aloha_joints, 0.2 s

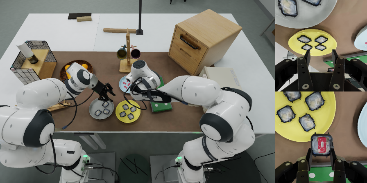R joints 2 0 38 -128 -2 127 -51, 381 -36 107, -3 -2 -100, 100 9 -3, 37. L joints -7 -11 -10 -145 -52 120 -56, 377 146 111, -17 -63 -76, 96 -27 1, 48. Camera -156 -12 1037, 53 -2 -85, -1 -100 2
[-0.114, -0.190, -0.182, -2.532, -0.909, 2.092, -0.969, 0.55, 0.036, -0.002, 0.667, -2.227, -0.042, 2.212, -0.883, 0.43]

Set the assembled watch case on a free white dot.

[-0.118, -0.087, -0.187, -2.435, -0.836, 2.041, -0.924, 0.55, 0.021, -0.122, 0.625, -2.355, 0.046, 2.274, -1.016, 0.00]
